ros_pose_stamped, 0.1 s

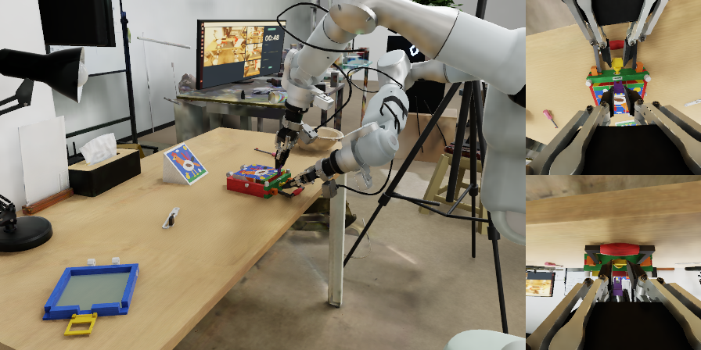R 563 -3 26, 85 -10 -52, 12 99 -1, 27. L 590 -8 83, 28 -3 -96, 12 99 0, 17. Camera 121 1120 484, 40 -86 -33, -91 -42 0
right_pose: {position: {x: 0.5629, y: -0.0031, z: 0.0257}, orientation: {x: 0.049, y: 0.870, z: -0.031, w: 0.489}}
right_gripper: {position: 0.0273}
left_pose: {position: {x: 0.5898, y: -0.0079, z: 0.0829}, orientation: {x: 0.057, y: 0.988, z: -0.009, w: 0.141}}
left_gripper: {position: 0.0174}

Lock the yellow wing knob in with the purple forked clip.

right_pose: {position: {x: 0.5660, y: -0.0042, z: 0.0254}, orientation: {x: 0.049, y: 0.870, z: -0.032, w: 0.489}}
right_gripper: {position: 0.0166}
left_pose: {position: {x: 0.5897, y: -0.0082, z: 0.0828}, orientation: {x: 0.057, y: 0.988, z: -0.009, w: 0.140}}
left_gripper: {position: 0.0038}
